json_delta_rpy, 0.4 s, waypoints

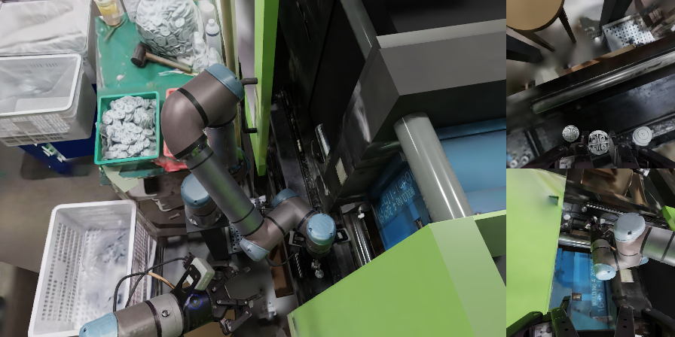R 116 -73 558, 84 22 -50, -26 97 0, 52. L 364 36 116, 12 -4 -99, 38 92 1, 28. Camera 103 -173 1318, 8 43 -90, 98 -18 0

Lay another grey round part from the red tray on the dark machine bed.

{"left": {"position": {"x": 5.1, "y": -4.1, "z": -54.8}, "rotation": {"roll": 0.0, "pitch": 0.0, "yaw": 0.2}, "grip": 0.00}}
